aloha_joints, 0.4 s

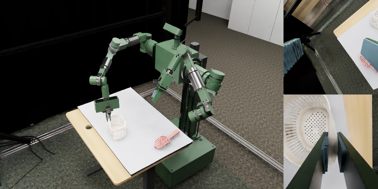R joints 7 109 -24 -31 119 78 -30, 576 27 145, 2 10 -100, 97 -24 0, 11. L joints -18 56 -42 -112 -87 124 -32, 456 366 468, 58 0 -81, -51 -78 -37, 86. Camera 1169 1300 1291, -46 -68 -56, -83 56 0
[-0.311, 0.986, -0.726, -1.947, -1.510, 2.170, -0.567, 1.00, 0.121, 1.905, -0.414, -0.537, 2.070, 1.360, -0.522, 0.13]

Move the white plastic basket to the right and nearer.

[-0.299, 0.986, -0.722, -1.974, -1.529, 2.177, -0.629, 1.00, 0.136, 1.889, -0.410, -0.565, 2.072, 1.361, -0.513, 0.00]
